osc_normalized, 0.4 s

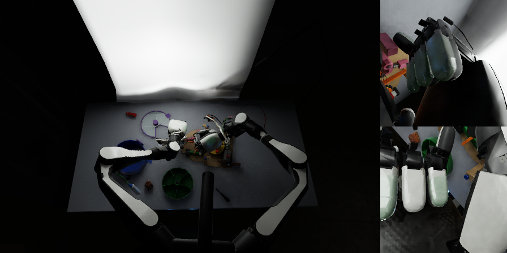R 424 21 111, 18 21 -96, 76 -65 0, 33, tips 44 99 66, 48 45 74, 19 76 -1, 32 72 -13, 47 73 -29. L 447 116 28, 1 -29 -96, 100 3 0, 17, tips 15 -92 65, 20 -52 70, 9 -76 -4, 27 -74 -14, 44 -77 -30. Camera -31 42 1209, 42 2 -91, 5 -100 0

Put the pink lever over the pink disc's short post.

[0.000, 0.000, 0.000, 0.000, 0.000, 0.000, 0.17, 0.000, 0.000, 0.000, 0.000, 0.000, 0.000, 0.000, 0.000, 0.000, 0.000, 0.000, 0.000, 0.000, 0.000, 0.000, 0.000, 0.004, 0.001, 0.003, -0.005, 0.001, 0.49, -0.001, -0.006, 0.002, 0.000, 0.000, 0.000, 0.000, 0.000, 0.000, 0.000, 0.000, 0.000, 0.000, 0.000, 0.000]
